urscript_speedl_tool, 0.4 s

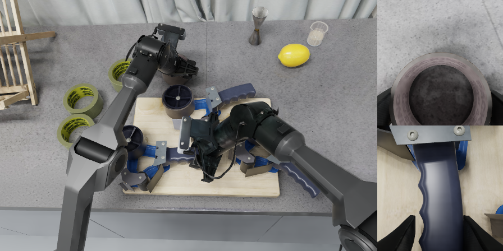R -30 663 273, -51 86 3, 11 3 99, 41. L -87 684 563, 12 86 49, 94 6 -34, 82. Camera 722, -6 88 47, 100 7 0

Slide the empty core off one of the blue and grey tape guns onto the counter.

speedl(in_tool([0.000, 0.000, 0.000, 0.00, 0.00, 0.00]), a=5) # right
rq_move(191) # right
speedl(in_tool([0.001, -0.002, -0.002, 0.00, 0.00, 0.00]), a=5) # left
rq_move(68) # left
